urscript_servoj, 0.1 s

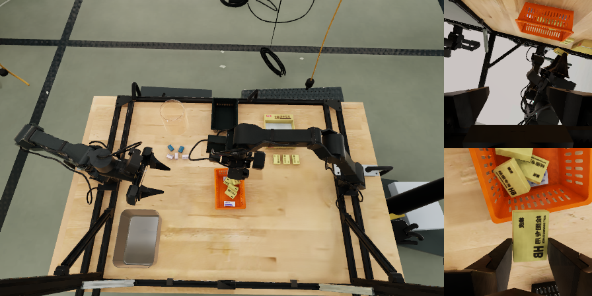R joints -4 126 116 -76 4 -86, 44 -20 111, 9 5 -99, 13 99 6, 27. L joints -20 20 14 -6 -11 -17, -57 211 200, -15 -97 -21, 96 -10 -25, 80. Camera -295 25 1009, 40 0 -92, 2 -100 0
servoj([-0.0705, 2.2052, 2.0256, -1.3350, 0.0747, -1.5043]) # right
rq_move(169) # right
servoj([-0.3409, 0.3560, 0.2465, -0.1088, -0.1922, -0.3036]) # left
rq_move(0) # left

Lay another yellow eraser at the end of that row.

servoj([-0.1369, 2.1162, 1.8094, -1.2203, 0.0541, -1.6156]) # right
rq_move(255) # right
